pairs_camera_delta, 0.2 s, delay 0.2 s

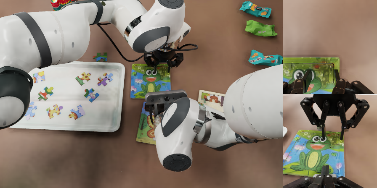R 71 9 924, -4 -44 90, 100 -7 2, 0. L 78 -95 971, 1 43 90, 100 1 -2, 46. Camera 861, -1 -42 -91

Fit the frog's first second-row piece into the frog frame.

R: position x=+1 y=+11 z=+14 rotation rx=-1.8 ry=+0.4 rz=-0.2 | L: position x=-68 y=+9 z=-43 rotation rx=+0.0 ry=-3.9 rz=-8.2 grip=+1
